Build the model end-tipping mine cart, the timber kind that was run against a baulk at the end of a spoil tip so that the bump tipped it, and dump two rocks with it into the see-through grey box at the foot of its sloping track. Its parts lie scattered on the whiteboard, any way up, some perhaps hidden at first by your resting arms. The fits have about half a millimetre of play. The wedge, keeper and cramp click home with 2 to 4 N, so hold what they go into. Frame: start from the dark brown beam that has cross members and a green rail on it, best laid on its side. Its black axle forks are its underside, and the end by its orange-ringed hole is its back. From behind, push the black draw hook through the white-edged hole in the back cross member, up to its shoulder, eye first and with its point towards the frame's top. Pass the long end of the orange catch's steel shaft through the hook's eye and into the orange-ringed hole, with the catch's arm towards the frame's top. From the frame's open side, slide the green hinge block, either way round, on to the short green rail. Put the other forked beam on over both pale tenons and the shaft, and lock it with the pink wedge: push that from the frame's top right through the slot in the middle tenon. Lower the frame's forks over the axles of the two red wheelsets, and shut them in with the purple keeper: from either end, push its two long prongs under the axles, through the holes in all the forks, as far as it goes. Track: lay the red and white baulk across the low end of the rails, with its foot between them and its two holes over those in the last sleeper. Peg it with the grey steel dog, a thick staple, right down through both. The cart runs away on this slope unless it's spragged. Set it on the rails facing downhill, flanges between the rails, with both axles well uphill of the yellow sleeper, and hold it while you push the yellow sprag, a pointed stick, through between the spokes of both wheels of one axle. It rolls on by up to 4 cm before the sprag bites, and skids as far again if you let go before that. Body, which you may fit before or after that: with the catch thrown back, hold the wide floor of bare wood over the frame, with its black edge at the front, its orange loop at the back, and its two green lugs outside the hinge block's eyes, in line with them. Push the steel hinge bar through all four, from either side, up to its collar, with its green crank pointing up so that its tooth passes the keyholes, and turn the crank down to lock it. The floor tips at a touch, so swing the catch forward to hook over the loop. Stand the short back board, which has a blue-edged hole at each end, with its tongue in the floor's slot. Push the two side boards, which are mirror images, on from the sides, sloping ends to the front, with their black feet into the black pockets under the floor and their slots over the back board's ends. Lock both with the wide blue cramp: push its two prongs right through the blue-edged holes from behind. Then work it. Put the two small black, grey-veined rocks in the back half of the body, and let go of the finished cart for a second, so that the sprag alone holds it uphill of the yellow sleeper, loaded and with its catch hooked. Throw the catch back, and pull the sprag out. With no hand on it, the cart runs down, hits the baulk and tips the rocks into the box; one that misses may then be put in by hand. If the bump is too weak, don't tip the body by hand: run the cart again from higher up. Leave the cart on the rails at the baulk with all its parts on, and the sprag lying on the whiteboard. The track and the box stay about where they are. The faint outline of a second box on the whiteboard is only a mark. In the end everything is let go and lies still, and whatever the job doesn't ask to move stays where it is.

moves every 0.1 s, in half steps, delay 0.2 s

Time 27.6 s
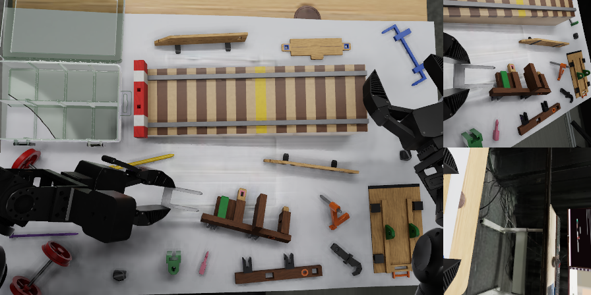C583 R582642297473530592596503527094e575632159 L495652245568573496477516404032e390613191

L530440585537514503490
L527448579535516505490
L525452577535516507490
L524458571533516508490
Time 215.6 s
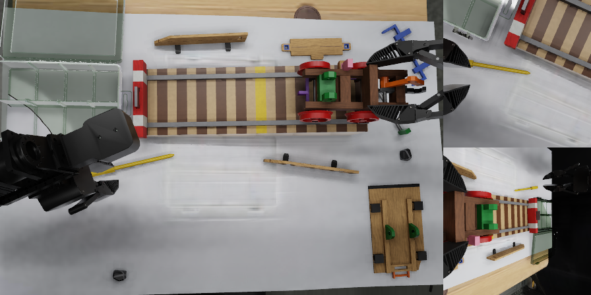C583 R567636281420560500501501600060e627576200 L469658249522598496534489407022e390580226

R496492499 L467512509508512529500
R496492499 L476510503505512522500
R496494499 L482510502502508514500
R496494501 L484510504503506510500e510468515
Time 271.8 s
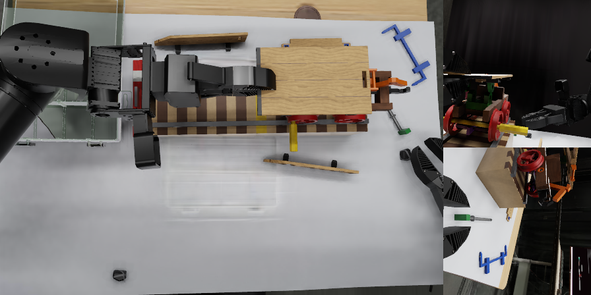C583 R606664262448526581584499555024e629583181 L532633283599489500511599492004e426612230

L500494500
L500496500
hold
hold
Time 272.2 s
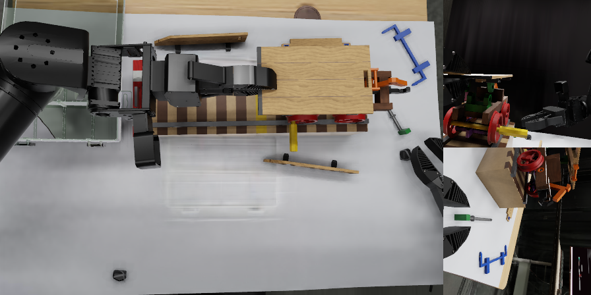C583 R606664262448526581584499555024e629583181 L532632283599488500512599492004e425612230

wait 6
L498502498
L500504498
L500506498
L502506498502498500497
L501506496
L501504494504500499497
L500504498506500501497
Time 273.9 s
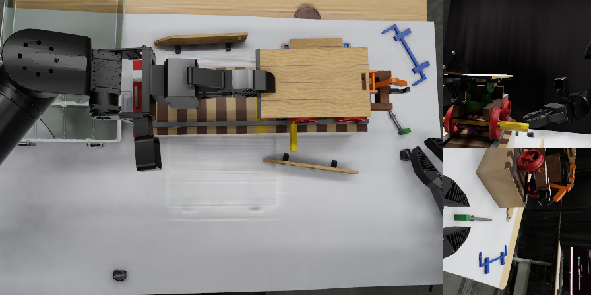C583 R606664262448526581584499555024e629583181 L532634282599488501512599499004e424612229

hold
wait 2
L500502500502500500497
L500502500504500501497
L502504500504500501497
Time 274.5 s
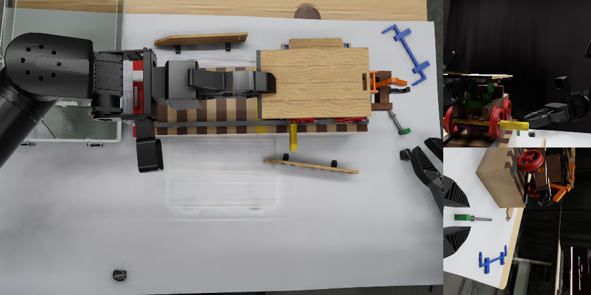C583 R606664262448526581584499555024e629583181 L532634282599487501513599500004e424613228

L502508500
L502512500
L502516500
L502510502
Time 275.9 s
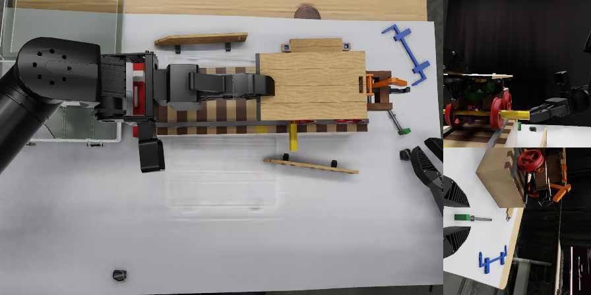C583 R606665263449527582585498553024e629583181 L532638282599488501512599501004e426613229

R488500516
R492500513
R492500515
R490500517
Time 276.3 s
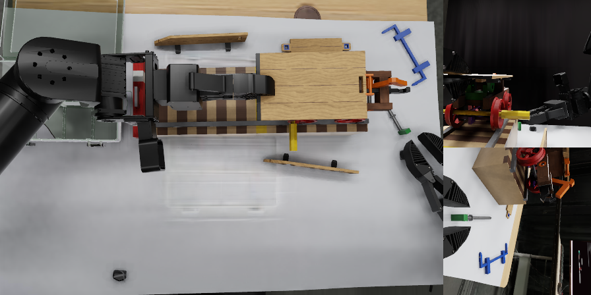C583 R604666265451526583586499551024e628585181 L532638282599488501512599501004e426613229

R490500517
R490500516
R492500513
R493500511
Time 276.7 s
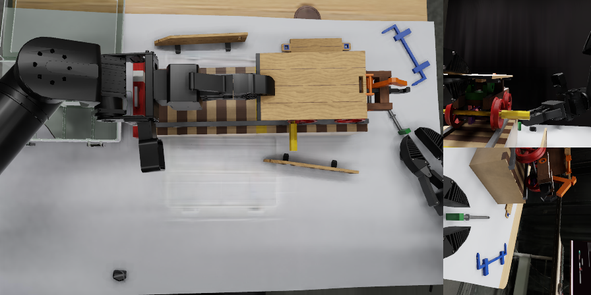C583 R603666268451526583586499551024e628585182 L532638282599488501512599501004e426613229

R497498508500502500476
R499498504500502500476
R496496503500500500483
R498496502502500500491
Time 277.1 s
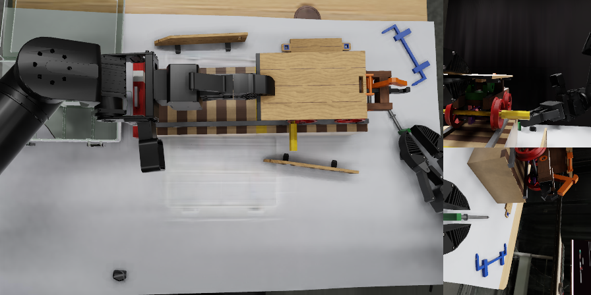C583 R602667269452526584587499550009e628585182 L532638282599488501512599501004e426613229

R499496504502500500491
R499498504500500500491
hold
R499496504
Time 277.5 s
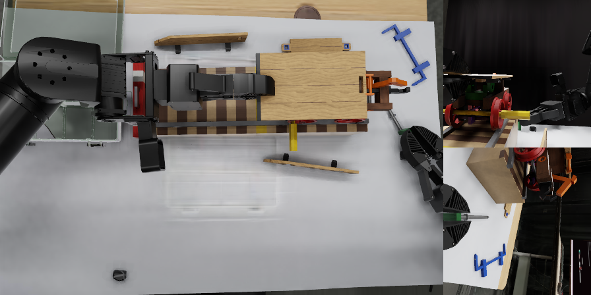C583 R602667269452526584587499550009e628585182 L532638282599488501512599501004e426613229

R499496504
R499496504
hold
hold
hold
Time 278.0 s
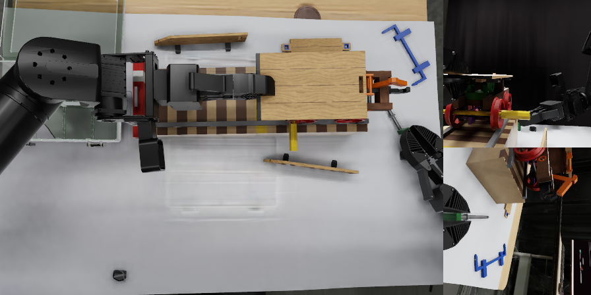C583 R602666269452526584587499550009e629584182 L532638282599488501512599501004e426613229

hold
R500486500
R502472500
R501460478503504504491
R500456456503506506491
R488468441504516512491
R480470444506526517491
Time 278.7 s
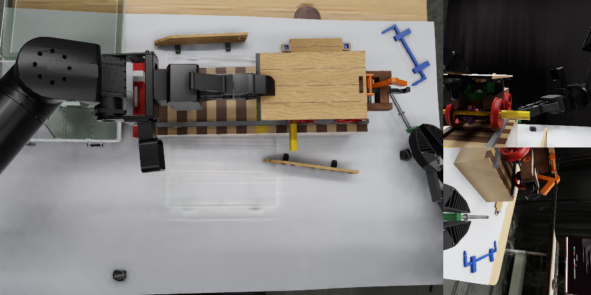C583 R602658266454523586588500548009e630580181 L532638282599488501512599501004e426613229

R468478446505528522491
R469482452505530522491
R468482456505530522491
R466484460505530522491
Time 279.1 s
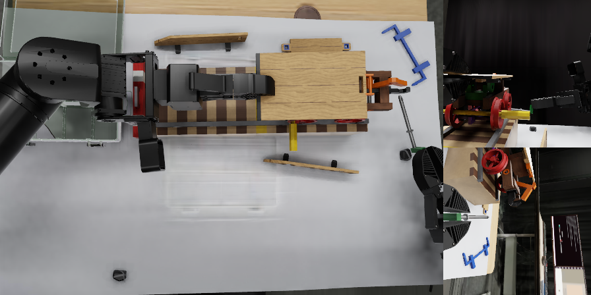C583 R599651257471512595596509528009e630580178 L532638282599488501512599501004e426613229

R465480464507530519491
R461478467507530519491
R457478470505530520491
R453478468503532520491
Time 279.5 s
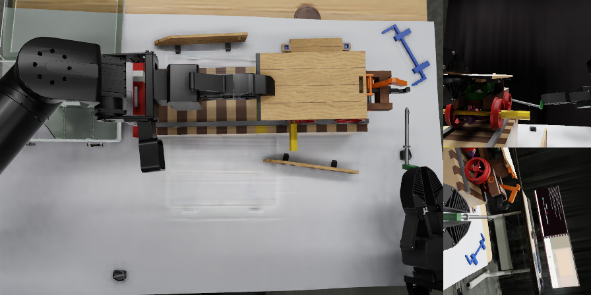C583 R592646250492505600598521506009e628586176 L532638282599488501512599501004e426613229

R443474469500530518491e485532466
R438474472498526514491e482534458
R450478477497522510491
R445480483494512503491
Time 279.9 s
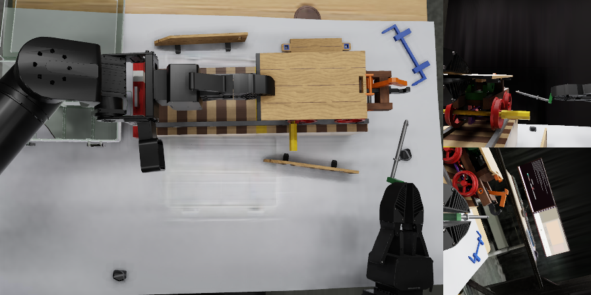C583 R581642244514504599594531486009e625592172 L532638282599488501512599501004e426613229

R436480487489506495491
R430478487487504494491e487516461
R431480495484496486491e493506461
R437486501481490478491
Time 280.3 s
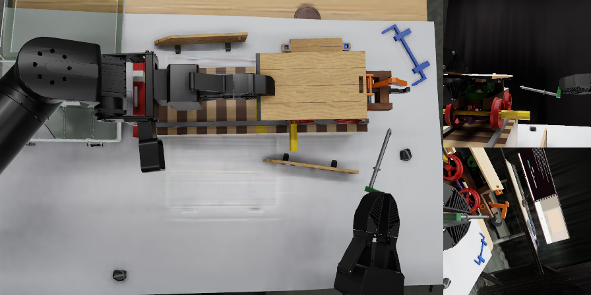C583 R569637242520509598594527478009e624595168 L532638282599488501512599501004e426613229

R443486510482484474491
R449490511484482474491
R471492508492488485491e503492492
R475496509492488487491e503492490
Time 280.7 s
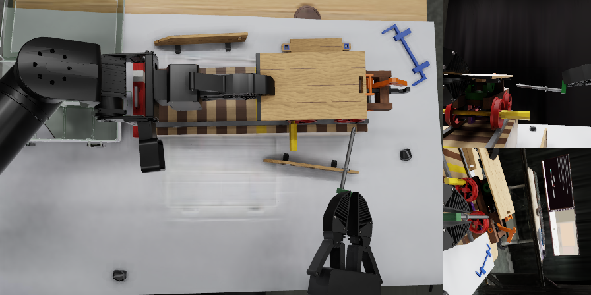C583 R557635243513519597599506485009e624594165 L532638282599488501512599501004e426613229

R475502509490488483491
R477496511492488485491
R482496513494492489491
R486498514497494492491
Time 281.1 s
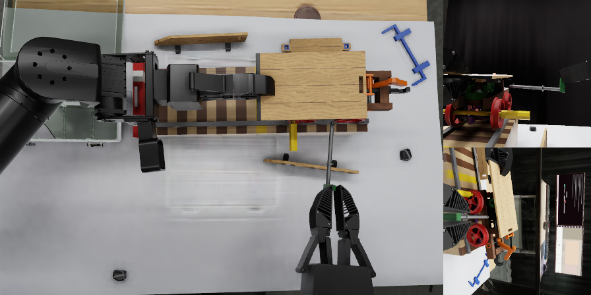C583 R553635245507524597600495494009e625593166 L532638282599488501512599501004e426613229

R487498512497494496491
R487500512497494494491
R487500512497496494491e495506491
R487498512497496496491e494508489
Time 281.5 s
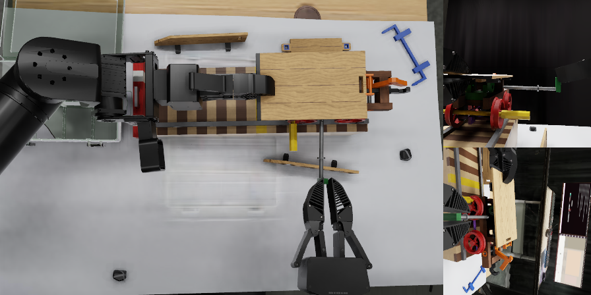C583 R550635248504526596599489498009e625592167 L532638282599488501512599501004e426613229

R493500505497496496491
R496500501
hold
hold
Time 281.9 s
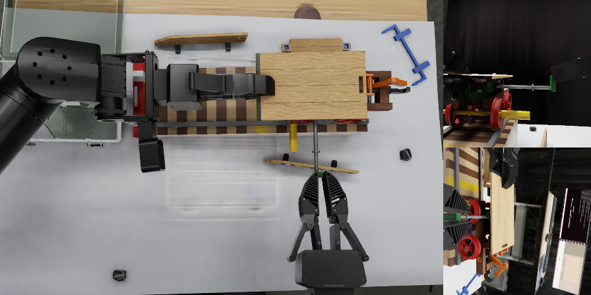C583 R549635249503527596599487501009e624593166 L532638282599488501512599501004e426613229

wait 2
R498504500
R496506503502500502491
R497504505
R501504504
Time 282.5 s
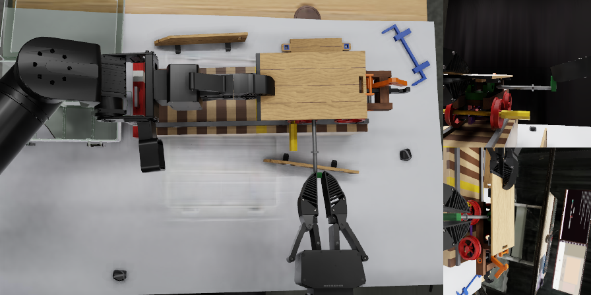C583 R548635250502526597599487501010e624593166 L532638282599488501512599501004e426613229

hold
hold
hold
hold
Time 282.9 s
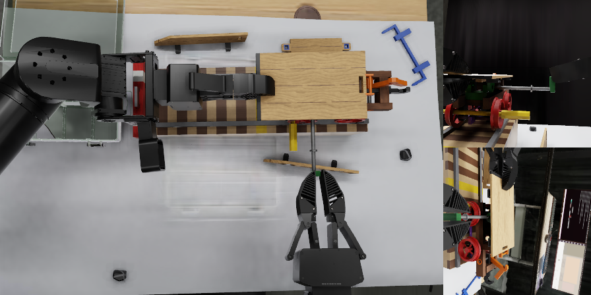C583 R548635250503526597599487501010e624594166 L532638282599488501512599501004e426613229

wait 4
R501500504
R501500508
R501498510
R502498512
R499500510e495508491
R499500510e495510491
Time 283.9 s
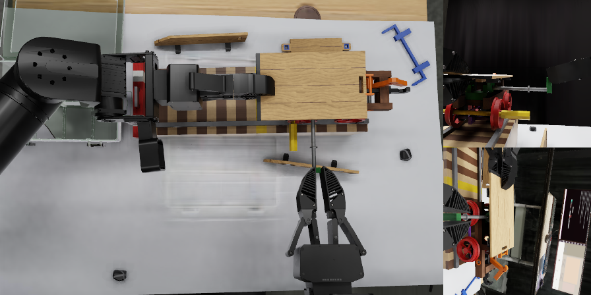C583 R548636252502526597599488501010e624595166 L532638282599488501512599501004e426613229

R501500508
R501500508
R499500510
R499500510
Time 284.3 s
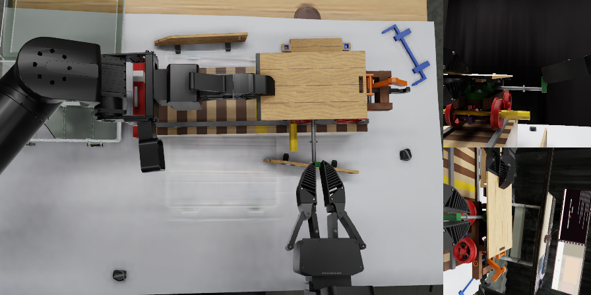C583 R548635253502526597599488501009e623595166 L532638282599488501512599501004e426613229

R501500506
hold
hold
hold
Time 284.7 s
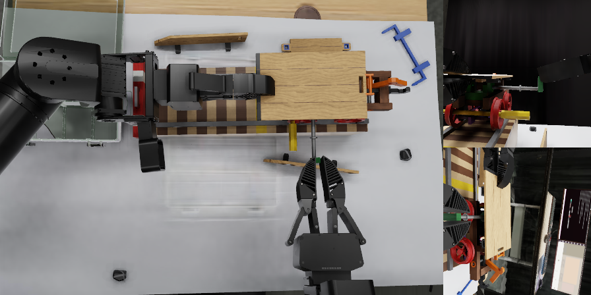C583 R548635255503526597599488501009e623596166 L532638282599488501512599501004e426613229

R500500502
R498500502
R500500514
R499500522
R500500518
R500500516
R500500516
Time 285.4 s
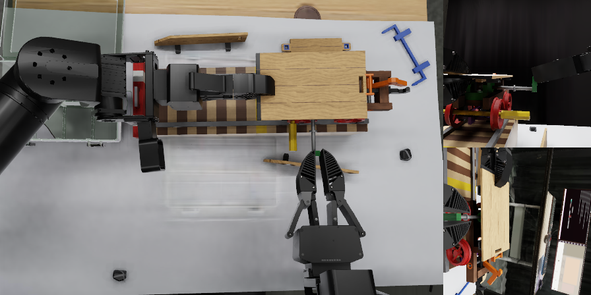C583 R548635258503526597599487501009e622597167 L532638282599488501512599501004e426613229

R500500516
R500500514
R499500510
R499500508
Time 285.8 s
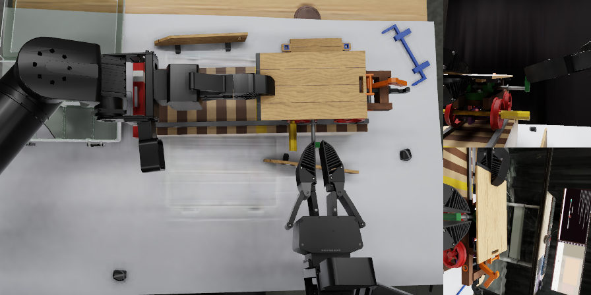C583 R548635261502526597599487501009e622598168 L532638282599488501512599501004e426613229

R499500508
R499500510
R501500506
hold
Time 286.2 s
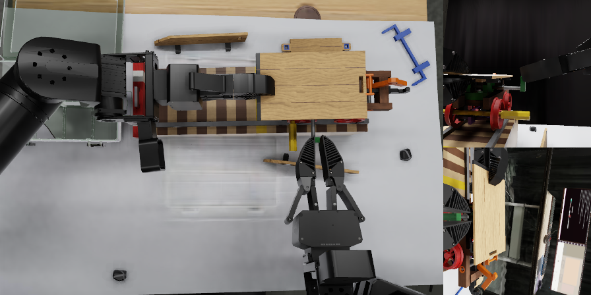C583 R548635263503526597599487501009e622599168 L532638282599488501512599501004e426613229

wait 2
R500500502
R498500502 L498500500
R499500504
R499500506
R499500508
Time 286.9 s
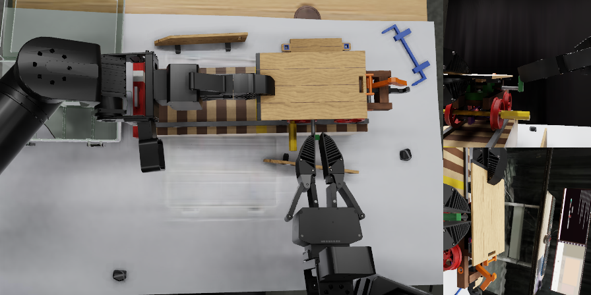C583 R548635263503526597599487501009e621599169 L532638282599488501512599501004e426613229

R499500508
R499500508
R499500508
R499500508
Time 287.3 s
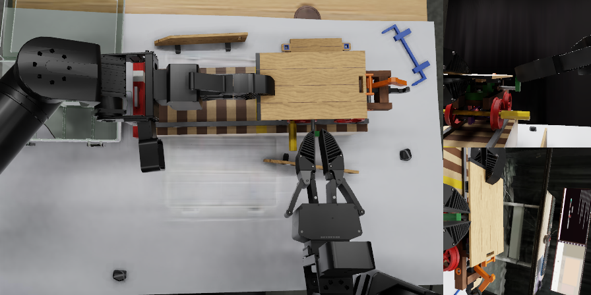C583 R548635265503526597599487501009e621600169 L532638282599488501512599501004e426613229

R499500508
R499500508
R499500508
R499500506
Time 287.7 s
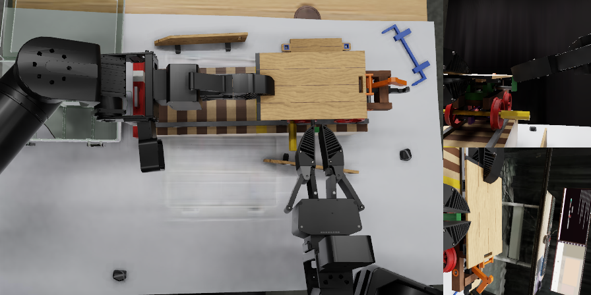C583 R548635266503526597599487501009e621600170 L532638282599488501512599501004e426613229

hold
hold
hold
R504500501500500516491
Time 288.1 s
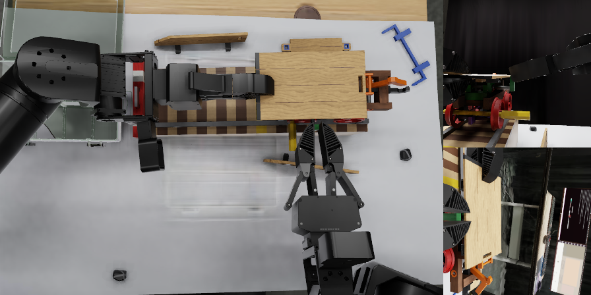C583 R548635267503526597599487501009e621600170 L532638282599488501512599501004e426613229

R506500501498500533491
R510502499499500538491
R510502499499500538491
R510504499499500536491
R510504499501500536491
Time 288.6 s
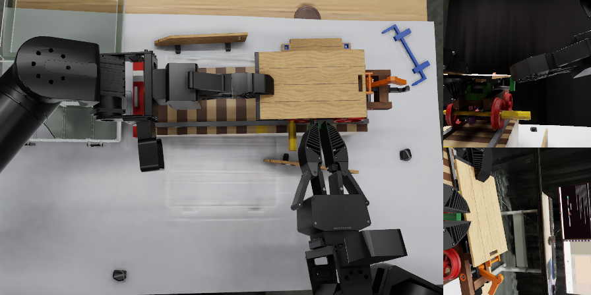C583 R549635267496526596599514501009e622598168 L532638282599488501512599502004e426613229

R510504499501500536491
R510506499499498536491
R508506501499498538491
R508506499499500536491e493504477
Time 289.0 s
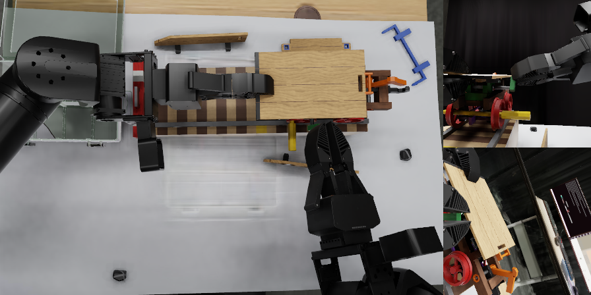C583 R551636267488524596591541501009e623596165 L532638282599488501512599502004e426613229

R508506499499500536491e491508477
R508506499499500538491
R508508499499500538491
R506508497499500538491
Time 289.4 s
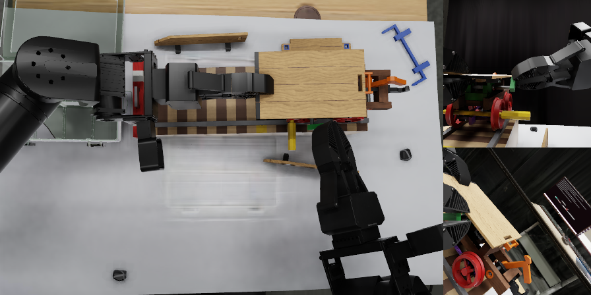C583 R552636267481520596576565502009e622596162 L532638282599488501512599502004e426613229

R506508497499500536491
R504510497499500536491
R504510497499500538491
R504510499499500538491
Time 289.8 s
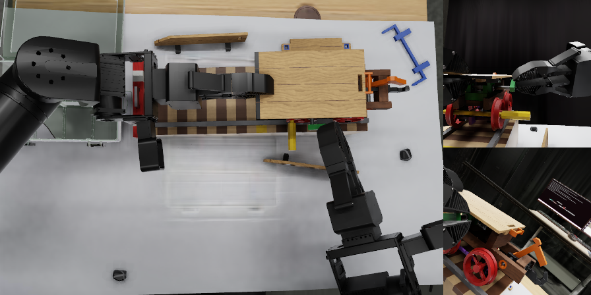C583 R553638267476513596555584502009e621597160 L532638282599488501512599502004e426613229

R502510500499500536491
R502508500497500537491
R502508500497500539491
R500508500499500538491
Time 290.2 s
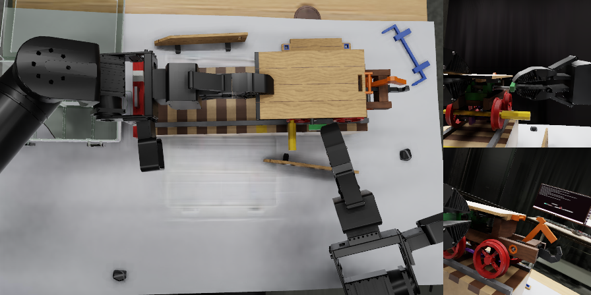C583 R554639267473506596529596502009e621597159 L532638282599488501512599502004e426613229

R500506500499500520491
hold
hold
hold
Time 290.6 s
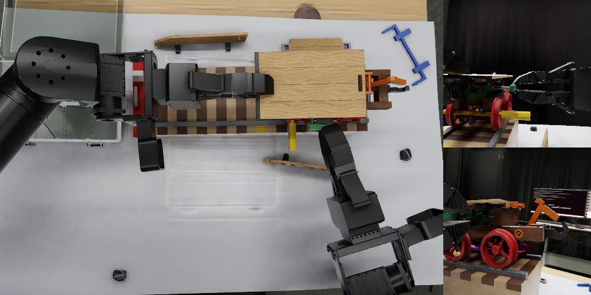C583 R554640267472502596513599502009e620598158 L532638282599488501512599502004e426613229

R500502498498500500514
R500502498498500500510
R498502500500500500508
L499500504
hold
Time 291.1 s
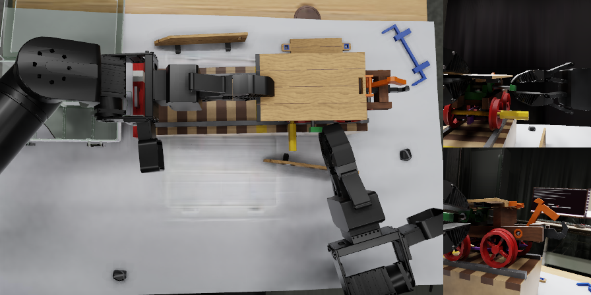C583 R554640267472502596513599502018e620598158 L532638281599488500512599501004e426613229

hold
hold
R502500486
R506500473
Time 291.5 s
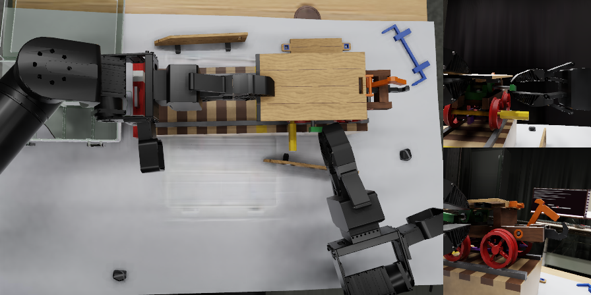C583 R554640267472502596513599502018e620597158 L532638281599488500512599501004e426613229

R510502466
R510500468
R522478471506496499500
R536456471514492498500
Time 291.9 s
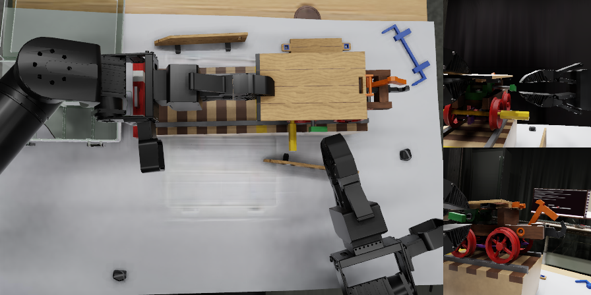C583 R556640262472502596513599502018e623592158 L532638281599488500512599501004e426613229

R549448489524488495500
R553452503529484492500
R556456514535486487500
R553462519534486485500e510470531
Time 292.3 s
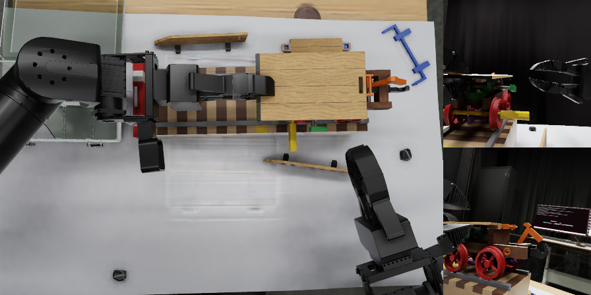C583 R565630259465487593514597519018e628581164 L532638281599488500512599501004e426613229

R552468523532488483500
R550470525532490481500
R548474526532492480500
R546472528533494477500
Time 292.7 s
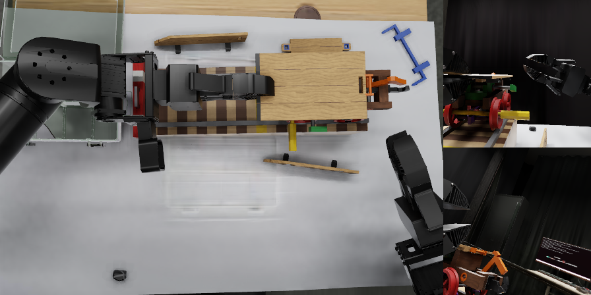C583 R575623263454469583521588544018e631576170 L532638281599488500512599501004e426613229

R544472528531496478500
R542476527531496476500
R538480525529496474500
R538484527526498472500
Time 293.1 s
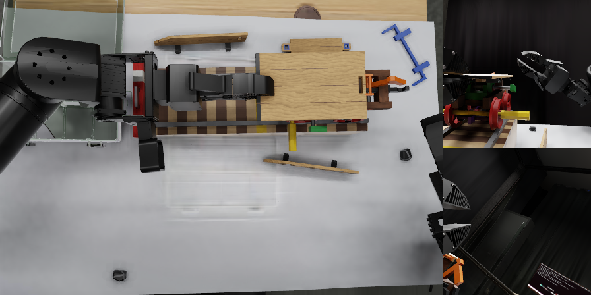C583 R584617268443459571533568565018e630580170 L532638281599488500512599501004e426613229

R534484526526498470500
R532486524524498468500
R530490524522498467500
R527492522520498467500
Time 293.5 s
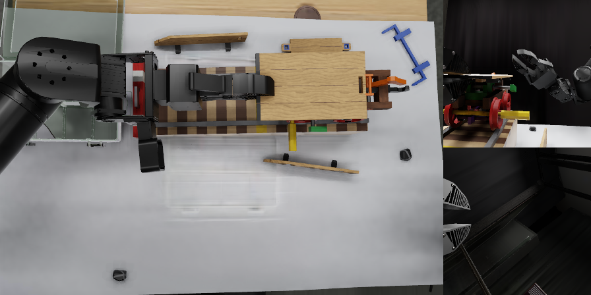C583 R589614272434460563542550576018e629583172 L532638281599488500512599501004e426613229

R525492523518496467500
R521494521517496465500
R519496520515496464500
R519500520513494464500
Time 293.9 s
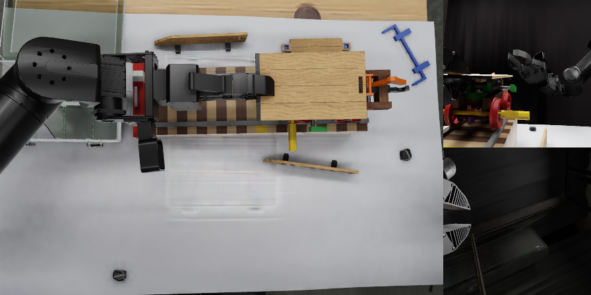C583 R594613277423470556549528582018e629584175 L532638281599488500512599501004e426613229

R517500520511492464500e500500516
R513500518509492464500
R510500517509490464500
R508502517507488465500
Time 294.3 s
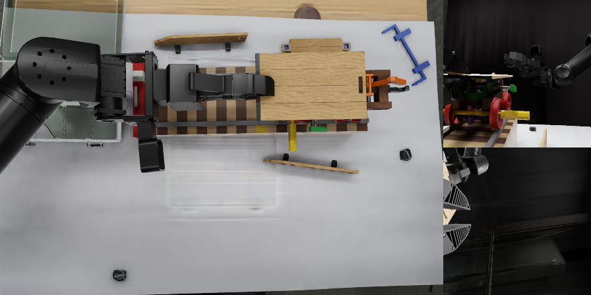C583 R596614279414488549549508587018e629583179 L532638281599488500512599501004e426613229

R506506515503486465500
R504506512501486465500
R500508512499484466500
R497512510497482466500
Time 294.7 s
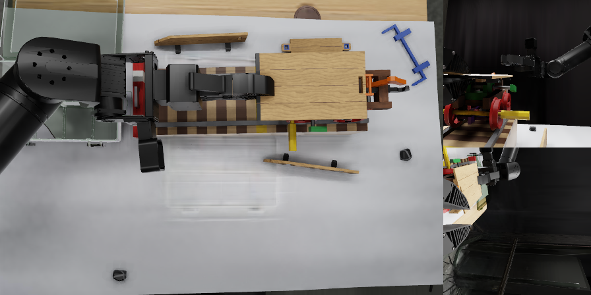C583 R597616282409510540540494592018e629582183 L532638281599488500512599501004e426613229

R493510511498482468500
R491512509496482468500
R487514506492480471500
R483516506490478473500
